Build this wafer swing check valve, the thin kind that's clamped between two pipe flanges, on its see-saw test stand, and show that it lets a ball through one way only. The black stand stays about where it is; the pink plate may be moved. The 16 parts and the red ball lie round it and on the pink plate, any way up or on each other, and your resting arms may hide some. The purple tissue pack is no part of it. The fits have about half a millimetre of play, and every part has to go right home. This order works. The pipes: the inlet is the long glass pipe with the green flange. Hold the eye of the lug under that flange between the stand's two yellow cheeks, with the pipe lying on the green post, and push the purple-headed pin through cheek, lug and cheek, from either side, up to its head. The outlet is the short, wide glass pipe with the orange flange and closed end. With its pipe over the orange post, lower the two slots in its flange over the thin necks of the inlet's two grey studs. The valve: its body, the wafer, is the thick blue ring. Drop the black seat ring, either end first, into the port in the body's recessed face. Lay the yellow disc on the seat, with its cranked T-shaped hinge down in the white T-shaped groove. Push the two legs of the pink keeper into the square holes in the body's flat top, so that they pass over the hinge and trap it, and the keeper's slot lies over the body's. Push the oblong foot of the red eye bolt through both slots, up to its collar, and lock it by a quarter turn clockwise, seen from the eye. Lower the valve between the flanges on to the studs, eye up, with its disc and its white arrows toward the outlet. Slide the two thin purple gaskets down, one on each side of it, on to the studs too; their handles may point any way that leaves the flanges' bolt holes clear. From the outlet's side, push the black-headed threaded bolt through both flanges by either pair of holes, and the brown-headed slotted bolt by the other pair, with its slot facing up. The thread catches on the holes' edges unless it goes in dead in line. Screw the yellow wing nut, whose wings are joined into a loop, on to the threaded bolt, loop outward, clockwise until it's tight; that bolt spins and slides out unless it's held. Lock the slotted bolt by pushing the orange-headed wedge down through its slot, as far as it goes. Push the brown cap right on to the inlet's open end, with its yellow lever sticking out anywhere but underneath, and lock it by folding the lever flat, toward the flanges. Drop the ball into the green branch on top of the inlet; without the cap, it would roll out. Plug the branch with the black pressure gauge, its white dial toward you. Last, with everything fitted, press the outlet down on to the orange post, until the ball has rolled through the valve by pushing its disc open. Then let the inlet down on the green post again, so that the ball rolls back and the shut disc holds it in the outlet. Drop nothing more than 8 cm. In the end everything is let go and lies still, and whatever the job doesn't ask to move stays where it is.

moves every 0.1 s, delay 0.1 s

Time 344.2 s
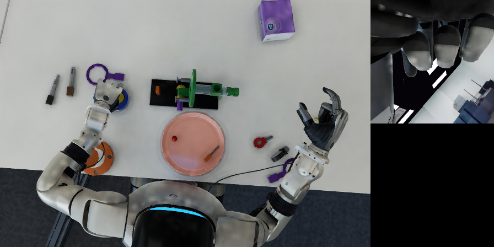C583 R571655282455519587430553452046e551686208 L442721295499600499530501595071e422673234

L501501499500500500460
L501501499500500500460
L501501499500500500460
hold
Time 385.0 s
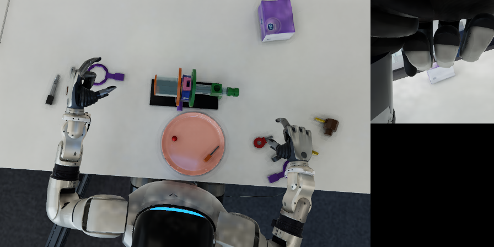C583 R561698268463586534476526406046e554678191 L447672300588498548455461580063e424679220

R497525490489496492500 L479479501507488506500
R497524490489496492500 L478480501507488506500
R497525490488496492500 L476479501507487506500
R499517493492498494500 L483486500505490504500
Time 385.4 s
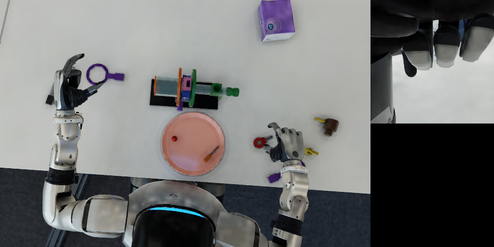C583 R559705266468592522483518403046e554677191 L442666301582498557449453572063e423678219

R501514494493499495500 L485489500504492504500
R501513494494498495500 L486490500504492504500
R500513494494498496500 L486490501503492504500
R500511495495499496500 L487491500503493503500
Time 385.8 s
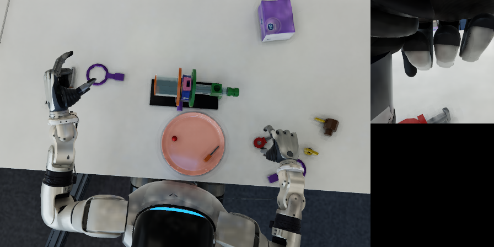C583 R557710264473595513487510401046e555677191 L438662301577497564444448565063e423677219

R500509496496499497500 L488492500503494503500
R501509497496499496500 L489492500503494503500
R501509497496499497500 L489493500502494503500
R501509496495499497500 L489492500502494503500
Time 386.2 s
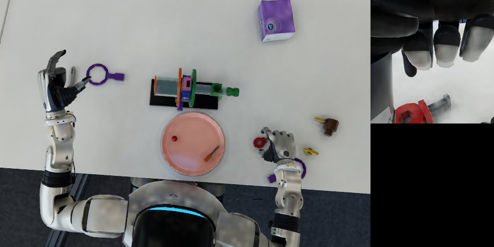C583 R557713263475597509489507401046e555677192 L436660301574497567442446561063e422677219

R502507496496500497500 L491494500502495503500
R502504498 L493496500501497503500
R503501499 L495498500501498502500
L495498500
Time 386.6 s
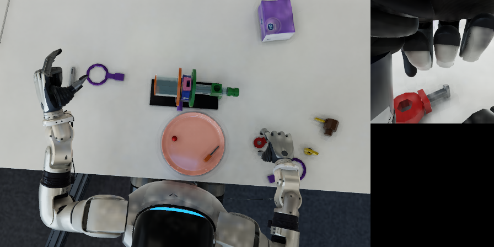C583 R557715263478597505490503401046e555677192 L435658301572497569442444559063e422676219

L495499500
L495500500
L496499500
L497500500
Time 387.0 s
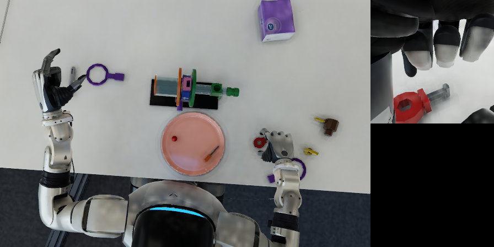C583 R557715263478597505490503401046e555677192 L434658301572497570441443558063e422676219

hold
hold
hold
hold
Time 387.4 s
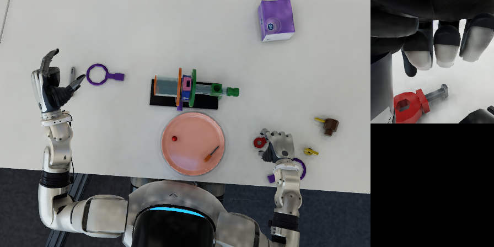C583 R557715262478597505490503401046e555677192 L434658301571497570441443557063e422676219

hold
R499505500
R499509500501499500500
R498512501
R497511500
R496510500
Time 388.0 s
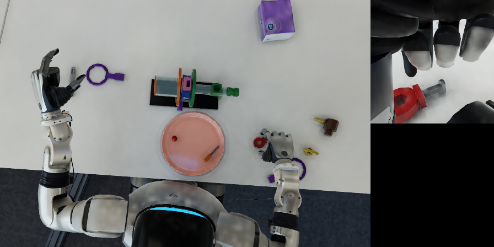C583 R557717263479598506490504401046e555677192 L434658301571497570441443557063e422676219

R496510500
R496510501
R496509501
R496506500
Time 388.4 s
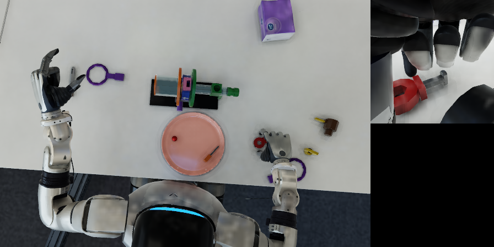C583 R557720263479598506490504401046e554678193 L434658301571497570441443557063e422676219

R497504500
R497504499500500501460
R497504499500500502460
R497503500499500501471
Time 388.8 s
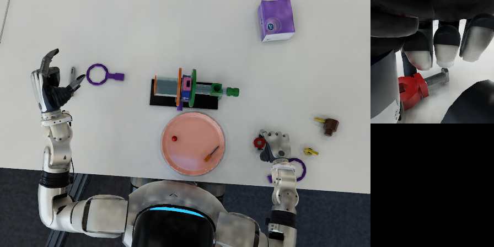C583 R557720263480598506491505401031e554678193 L434658301571497570441443557063e422676219

R497503499499500501471
R497503499499500501471
R498503499
R498503499
R498503499
R498503499
R498503499
R498503499
R498503499
R498503499
R498503499
R498503499
R498503499
R498503499
R498503499
R498488499 L511504495500507503500
R498474499499500502490 L522508491500514507500
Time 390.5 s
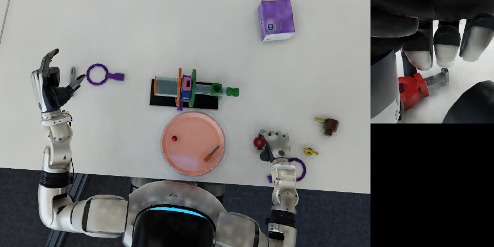C583 R557720263480598506491504400031e554678193 L434658301572497570442443558063e422676218

R498460501498497507490 L530512488499519509500
R498453506499494513490 L532513488499520509500
R497465505499495511490 L523509491499515506500
R491468506498494514490 L523510490500515506500
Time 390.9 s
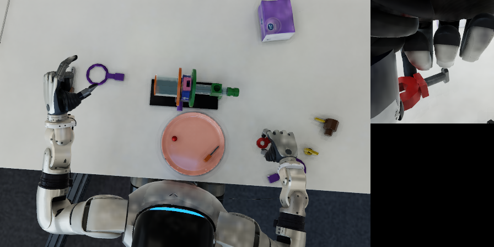C583 R556709262473596500495499400031e558674193 L442661297584505555460438567063e421675217

R486468506497493516490 L526511489499517507500
R481465508496491519490 L531514487499520509486
R478467507495491521490 L532514486499521509486
R475470507494491521490 L533514486499522509487
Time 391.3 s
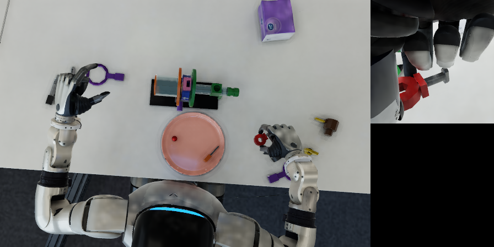C583 R552699265456589493504494400031e561671197 L451665293592513537480435573055e421674218

R472473506493491521490 L533514486499522509495
R468477505493492521490 L532514486499521509487
R464479506493491521490 L532515486499521509489
R461482506493491520490 L531514486499521509490
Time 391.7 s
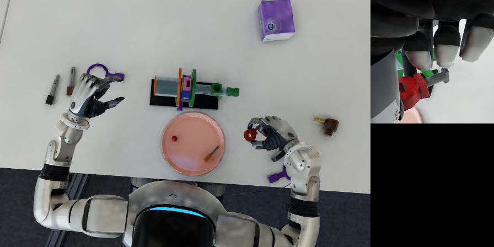C583 R542691267438576481517489402031e564671203 L461669289596525513506434575038e420673221

R459484507493491520490 L531514486499520509494
R471490504495494515490 L521511489498514505500
R470492504495494514490 L520510490498513505494
R466493505495493514490 L522510490498515506494
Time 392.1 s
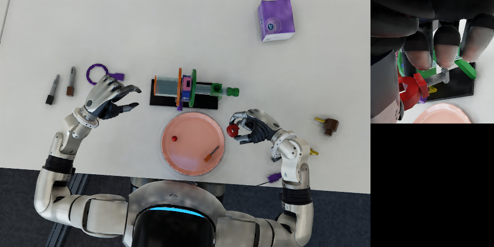C583 R530686270426561470528487405031e563674210 L470673285594534494528436571028e420673226

R467492505496493513490 L520508491499513505500
R466495504495494513490 L520510490498513505500
R463496505495494514490 L521510490498514506500
R462496506496493514490 L521508491499514505500
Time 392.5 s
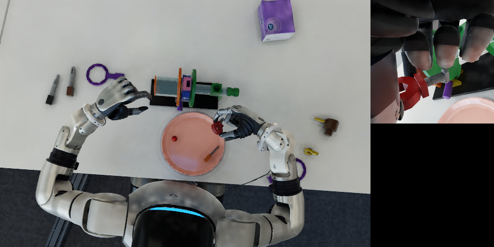C583 R519685271421547462536486408031e560678215 L476675282589541479544439566024e421673230

R463499505496494512490 L520509491498513505500
R466502505496495510490 L519508491498512504500
R469502505497496509490 L517507492499511504500
R475503505498496507490 L514506493499509503500
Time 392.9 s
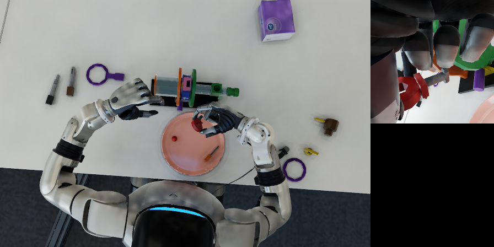C583 R507685273418533454544488411031e555682221 L483678280582547467557443559024e423674236

R481502504499497505490 L511504495499507502500
R489500502 L511503495499507502500
R495498501 L512503495499507502500
R497497501 L512503494499507502500
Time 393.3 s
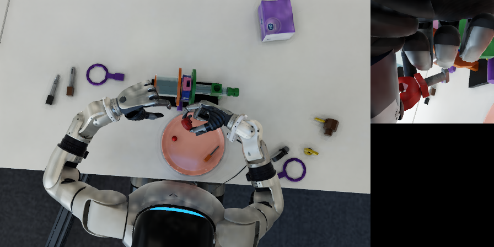C583 R501686274417527451547488413031e552684223 L486680278576551460564445554023e425674238

R497497501 L511503495499507501500
R498496501 L510502496499506501500
R498496501 L510502496499506501500
R498497501 L510501495499506501500
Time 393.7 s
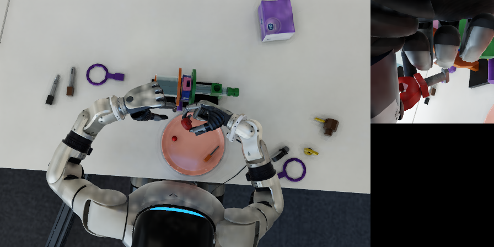C583 R501686274417528451547488413031e552684223 L489681277572553455569447549023e426675241

R498498500 L508501496499505501500
L505499497499503500500
L503498499
L503498499
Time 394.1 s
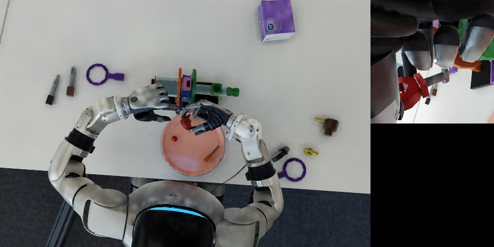C583 R501685274417528451548489413031e552684224 L490682276569554452572449547023e427675242

L503497499
L503497499
L502497500
L502498500
hold
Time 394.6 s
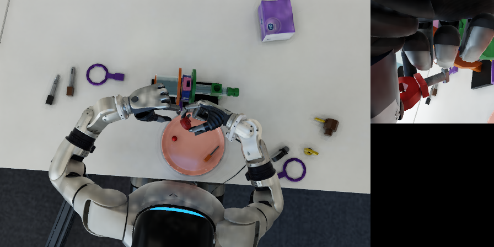C583 R500685274417528451548489413031e552684224 L491681276569553451572449546023e427675243

hold
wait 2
L504502497
L508505494501500501500
L510507493
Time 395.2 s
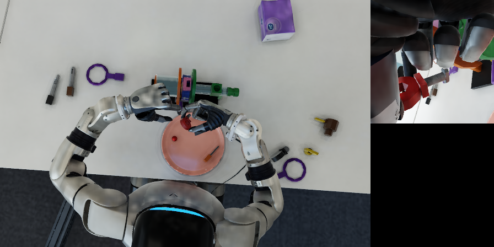C583 R500685274417528451548489413031e552684224 L492682275569553451572449546023e428675243

L509507493502499502500
L507506494
L504504496
L504504497
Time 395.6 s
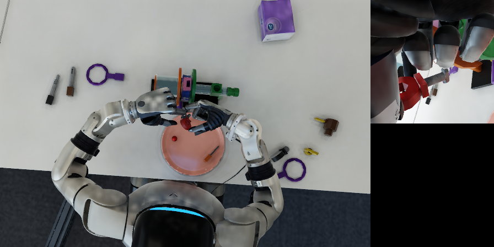C583 R500685274417528451548489413031e552684224 L495683273569554452572449546023e428677242

L505505496501500502500
L506506495
L506506495
L503504497
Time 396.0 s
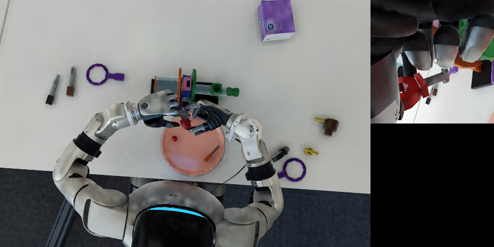C583 R500685274417528451548489413031e552684224 L497684272568555452573449546023e429677241

L501503498
L500502499501499501478
L500502499501499501478
L500501499501499500495
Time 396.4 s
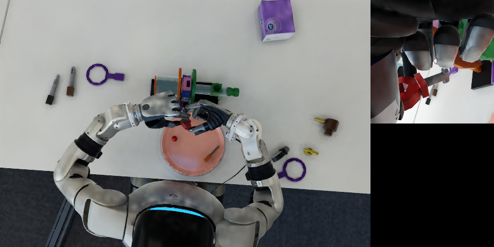C583 R500685274417528451548489413031e552684224 L497685272568555452573450546008e429678241

L500501499501500500495
L500501499500500500495
hold
hold
